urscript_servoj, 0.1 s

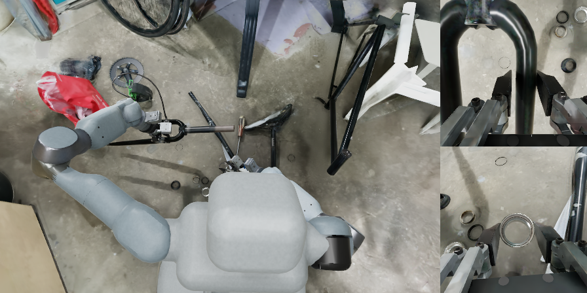R joints -59 63 -18 84 20 -19 -16, 362 44 87, 35 66 -67, 79 -59 -16, 41. L joints -31 -34 106 -82 -41 3 43, 439 292 228, -1 -35 -94, -100 -5 2, 26. Camera -19 53 1531, 31 1 -95, 3 -100 0
servoj([-1.0298, 1.1008, -0.3129, 1.4583, 0.3478, -0.3383, -0.2784]) # right
rq_move(152) # right
servoj([-0.5476, -0.5894, 1.8581, -1.4398, -0.7237, 0.0579, 0.7524]) # left
rq_move(189) # left

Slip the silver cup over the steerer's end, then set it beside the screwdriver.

servoj([-1.0971, 1.0712, -0.2209, 1.4931, 0.4671, -0.2846, -0.2996]) # right
rq_move(255) # right
rq_move(255) # left
